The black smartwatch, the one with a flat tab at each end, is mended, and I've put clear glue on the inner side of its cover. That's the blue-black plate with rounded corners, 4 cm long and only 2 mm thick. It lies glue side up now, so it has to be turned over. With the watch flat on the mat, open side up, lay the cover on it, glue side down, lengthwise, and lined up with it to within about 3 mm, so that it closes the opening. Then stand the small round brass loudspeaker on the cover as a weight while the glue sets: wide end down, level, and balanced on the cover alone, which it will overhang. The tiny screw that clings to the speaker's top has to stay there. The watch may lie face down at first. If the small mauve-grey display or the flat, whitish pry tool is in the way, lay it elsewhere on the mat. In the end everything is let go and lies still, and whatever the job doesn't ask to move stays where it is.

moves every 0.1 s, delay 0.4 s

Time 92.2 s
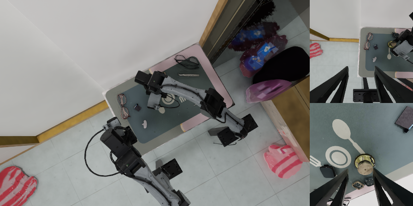C583 R508814304502600500402502520055 L467762253477588540586499552058

R496503502
R496501502
R496499502
R497500502
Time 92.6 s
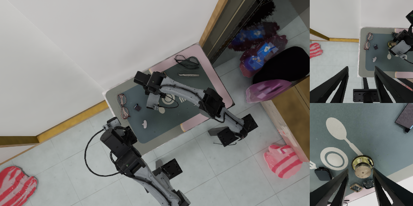C583 R507816304502600500402502520055 L467762253477588540586499552058

R498500501
R498500501
R498500501
R498500501
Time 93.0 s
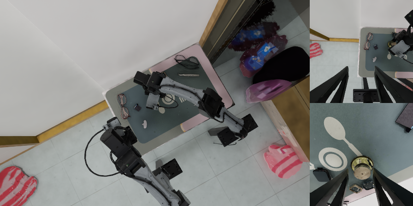C583 R506817304502600500402502520055 L467762253477588540586499552058

R498500501
R498500501
R498500501
R498500501
R498500501
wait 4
R501500500499500500495
R501500500499500500495
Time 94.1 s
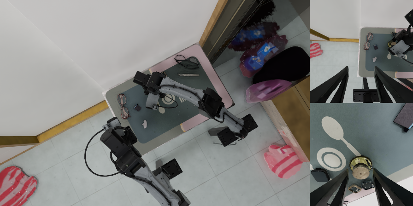C583 R506817305501600500402501520055 L467762253477588540586499552058

R501500500500500500494
R501500500500500500494
R501501500499500500494
R502500500499500499494
R502500500499500499494
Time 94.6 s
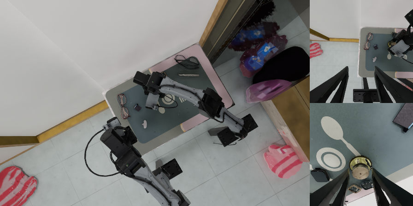C583 R505817305501600501402500520051 L467762253477588540586499552058

R501500500499500500494
R500500501500500500494
R502500500499500499494
R502501500499500499494
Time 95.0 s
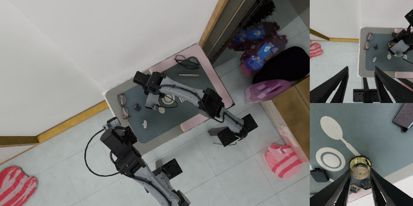C583 R505817305500600501402500520042 L467762253477588540586499552058

R501500500500500500495
R501500500500500500495
R502500500499500499507
hold
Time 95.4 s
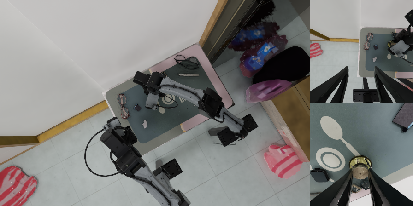C583 R505817305500600501402500520036 L467762253477588540586499552058

R500489501501500502500
R497478502502500505500
R508466499502500504500
R517453496502500504500
